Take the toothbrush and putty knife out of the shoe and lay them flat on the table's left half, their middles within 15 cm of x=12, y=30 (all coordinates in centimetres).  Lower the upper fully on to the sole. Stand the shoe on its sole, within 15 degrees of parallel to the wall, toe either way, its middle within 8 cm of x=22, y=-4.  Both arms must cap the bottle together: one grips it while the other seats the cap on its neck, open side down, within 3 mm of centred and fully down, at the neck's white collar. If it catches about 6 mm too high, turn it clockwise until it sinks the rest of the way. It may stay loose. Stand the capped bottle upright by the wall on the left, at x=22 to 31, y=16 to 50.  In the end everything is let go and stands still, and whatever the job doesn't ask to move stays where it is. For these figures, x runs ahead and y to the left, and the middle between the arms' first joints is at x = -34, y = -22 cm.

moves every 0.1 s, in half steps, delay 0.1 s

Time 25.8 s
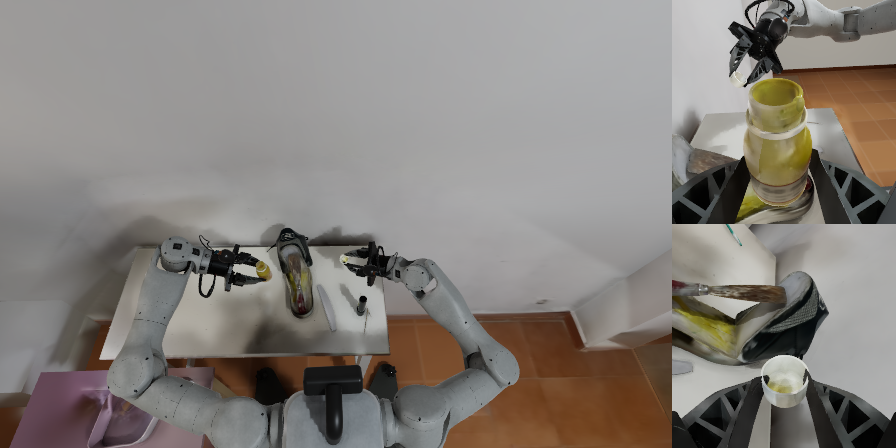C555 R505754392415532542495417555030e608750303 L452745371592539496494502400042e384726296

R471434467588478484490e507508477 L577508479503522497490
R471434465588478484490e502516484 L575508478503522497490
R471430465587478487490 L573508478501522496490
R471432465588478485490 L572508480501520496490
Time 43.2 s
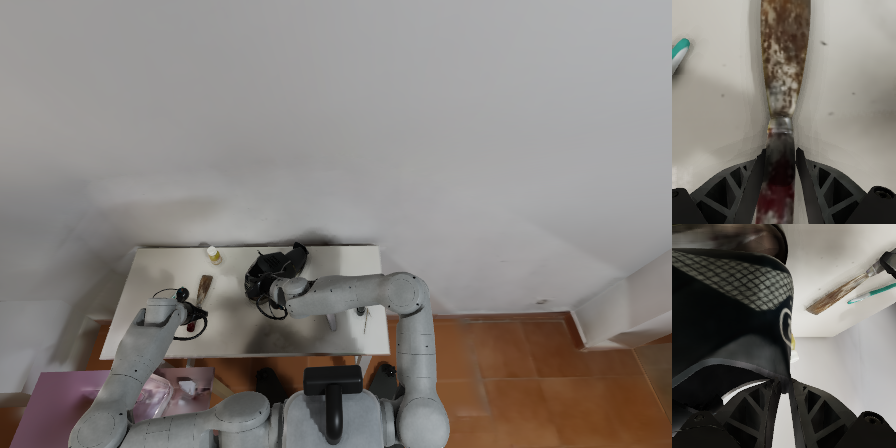C555 R427772384433552553428469438007e541705338 L379802364501592539600500496041e378719261

R470500577502552499493 L500458500
R474498584502558500493 L489428493504494501506
R481494590501560502493 L481410485508488502506
R492494586501556502493e405562476 L467404474512482503511e525420453
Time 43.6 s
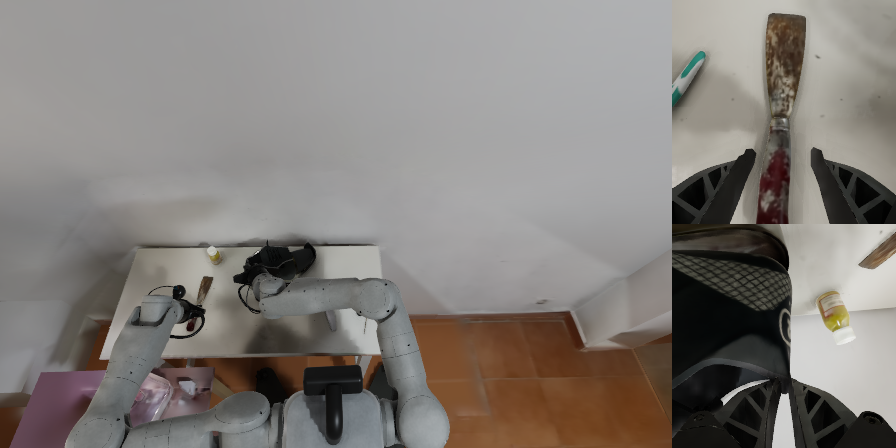C555 R424773402461552576408472473007e523712335 L378791362500591541600500501049e380713257

R501494584501554502493e405572468 L464406469512478503508e537406449
R494506552501532496493 L463434463505482505508
R483516519500512490493 L475456474503488503500
R486510505502502492493 L487478487502494500500
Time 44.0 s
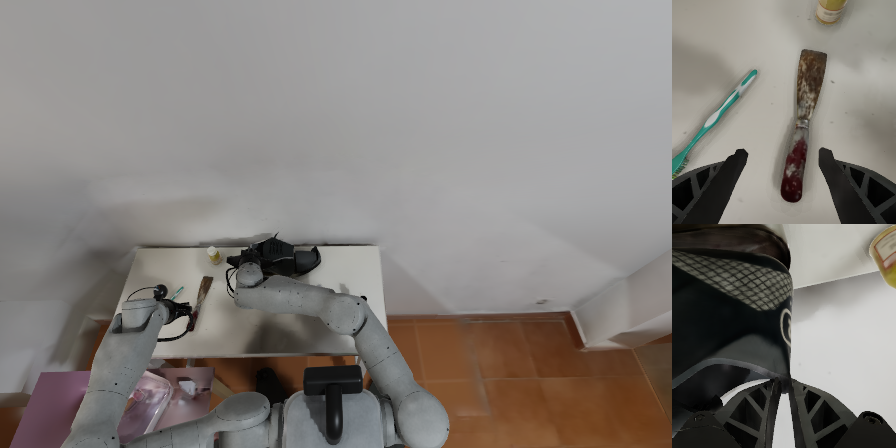C555 R424773414483550585403478494007e509723331 L372776357494588546599500513059e385701250

R491514496495504503493e495536497 L493492496e509480498
R494510492495502503493 Le505484503
R496506493e498494500 L499502496
R495504495e498488500
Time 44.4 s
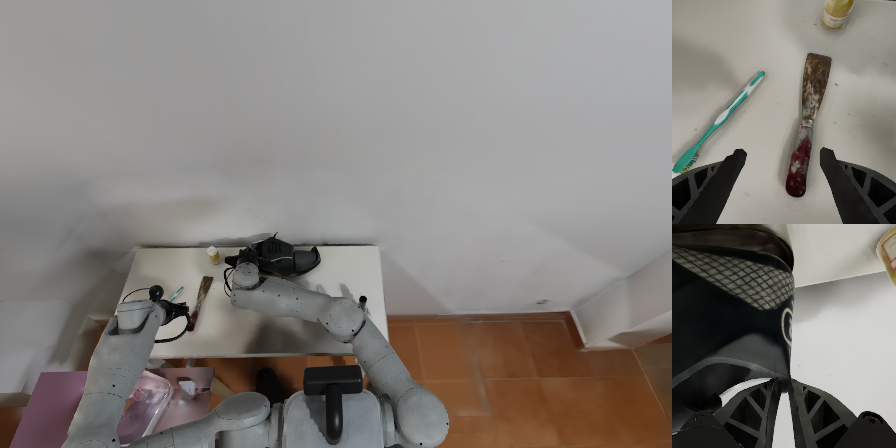C555 R423774413484552584403477496007e507730330 L371775356493588547599500513060e386699249

R495502497e500488500
R495502497e500490500
R495502497e500490500
R495502497e500490500
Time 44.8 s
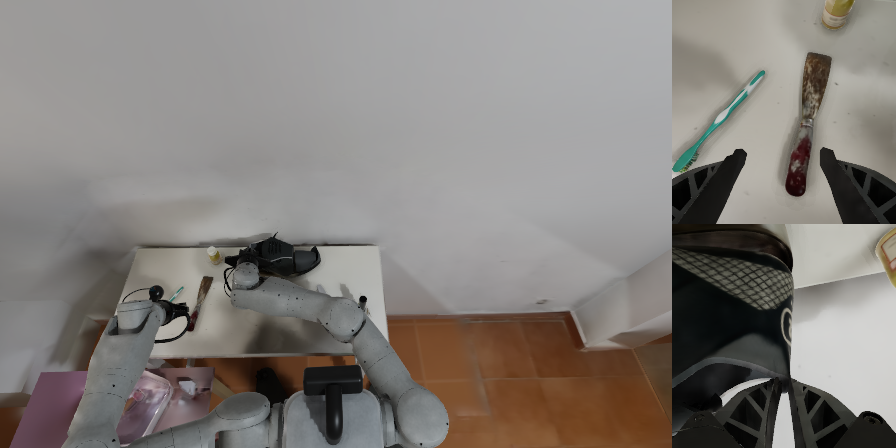C555 R423774413484552584403477496007e507730330 L371775356493588547599500513060e386698249

R497502497e500490500
R497502497e500490500
R497502497
R497502497
R497502497e500488500
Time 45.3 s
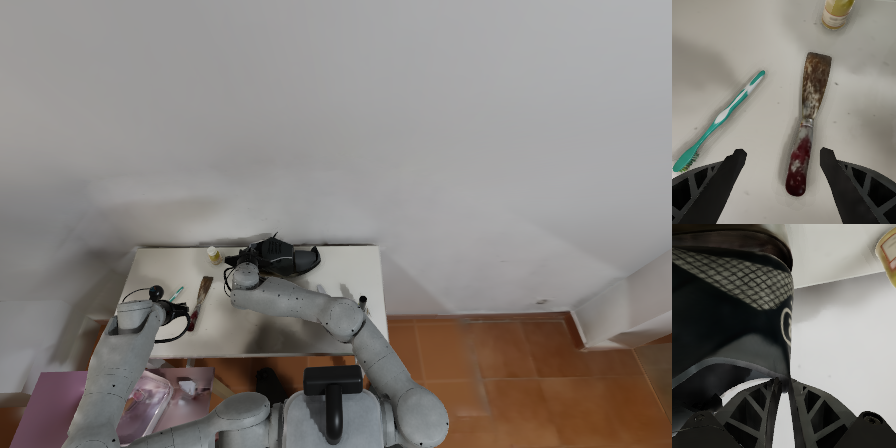C555 R423774413484552584403477496007e507730330 L371774356493588547599500513060e386698248

Re500484500
Re500482500
Re500482500
Re500482500
Re500482500
Re500482500
R499500498498500500523
R499500498498500500523
R501486488500500500517
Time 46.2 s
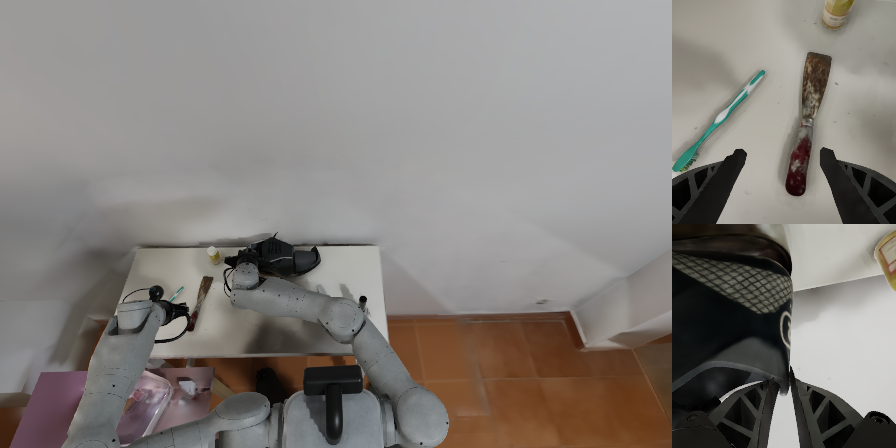C555 R422775412484553583403477496026e508731330 L372775356493588547599500513060e386698248

R507470479
R510446457504500501506
R514428440502500500506
R511412425501498502514
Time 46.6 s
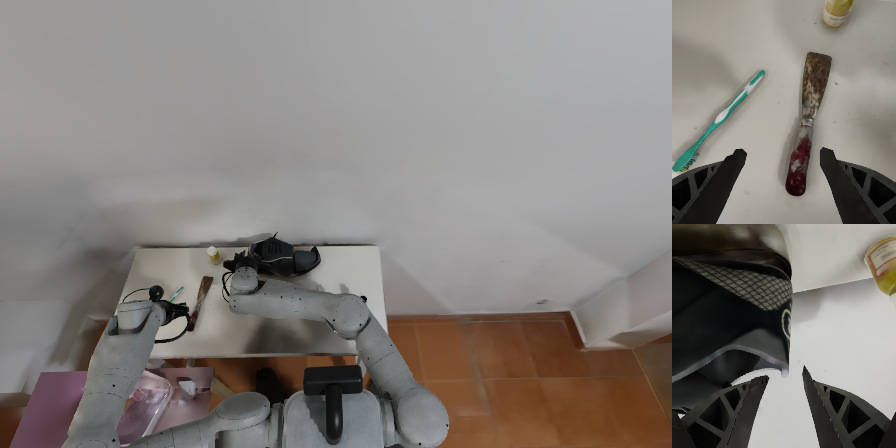C555 R425768404485554583403478497034e512727333 L372775356493588547599500513060e386698248

R513404419503498503512
R509424436504498501511
R505446460504498501505
R505470487e507466497
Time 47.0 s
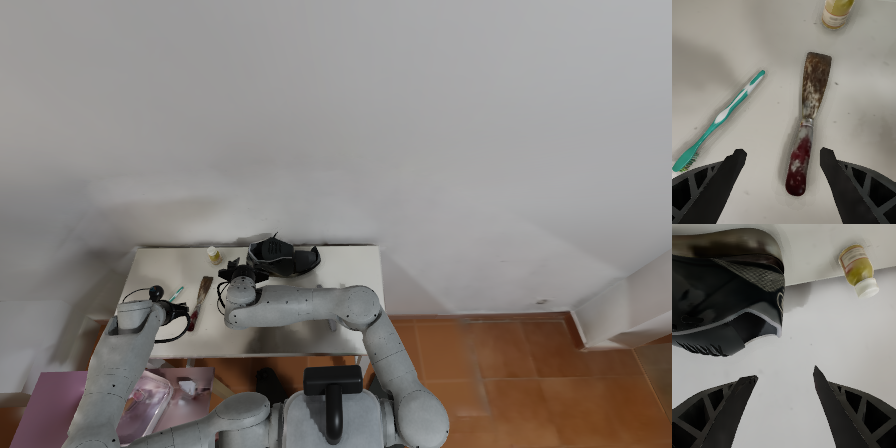C555 R427755390484553583403477496048e516720335 L372775356493588547599500513060e386698248

R502482500e503472497
R502484509
R501490504
R501490504
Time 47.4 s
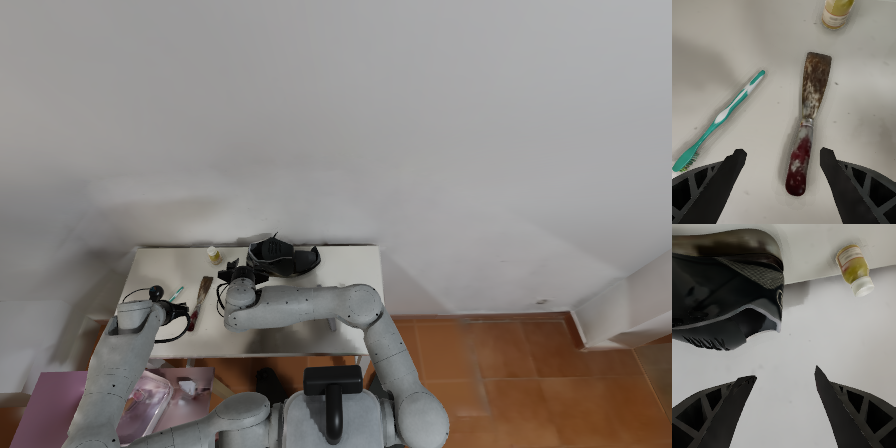C555 R427754389484553583403477496048e517716334 L372775356493588547599500513060e386698248

R501490504
R501492504
R501494502
R501496502
hold
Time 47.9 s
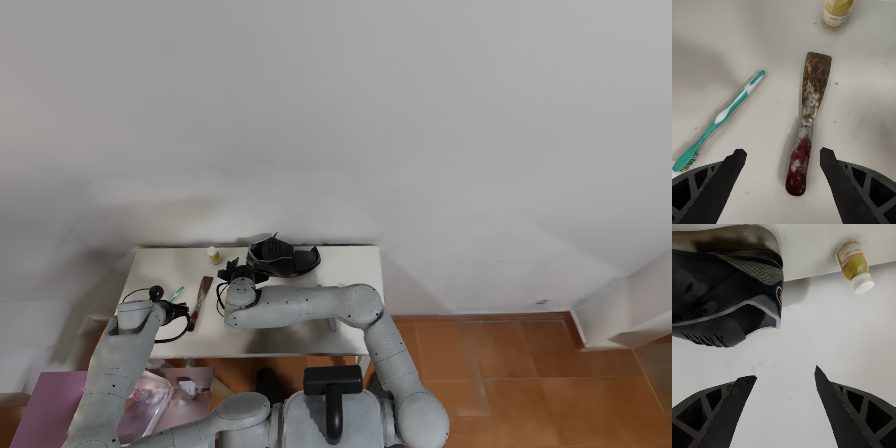C555 R427753390484552584403477496048e517716334 L372775356493588547599500513060e386698248

hold
hold
hold
hold
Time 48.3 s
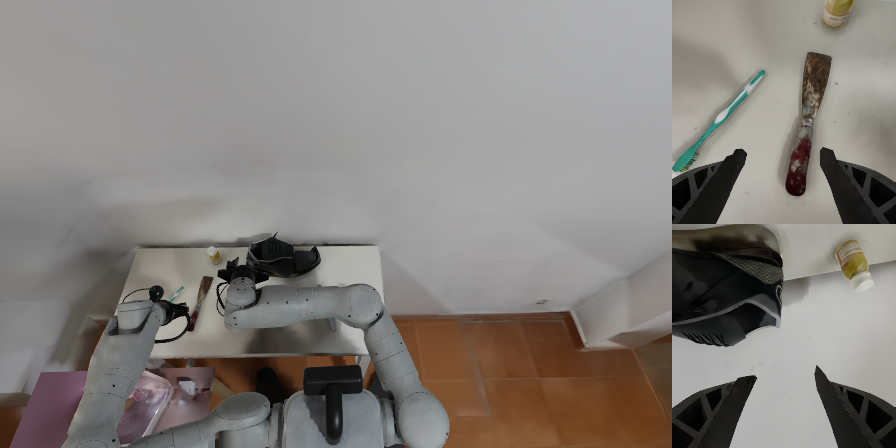C555 R427753390484552584403477496048e517716334 L372775356493588547599500513060e386698248

hold
hold
hold
hold
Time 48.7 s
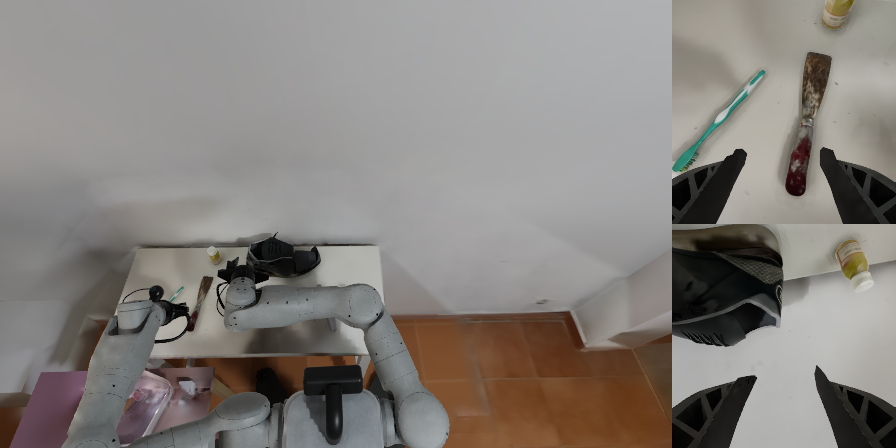C555 R427753390484552584403477496048e517716335 L372775356493588547599500513060e386698248

hold
hold
hold
hold
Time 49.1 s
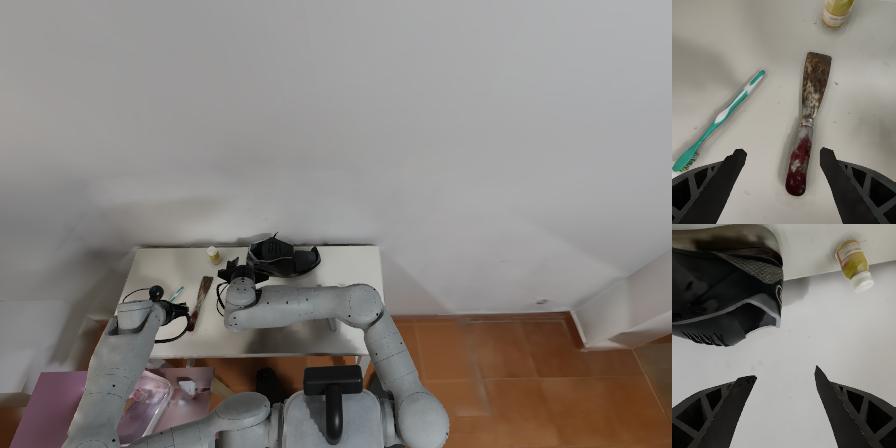C555 R427753390484552584403477496048e517716335 L372775356493588547599500513060e386698248

done
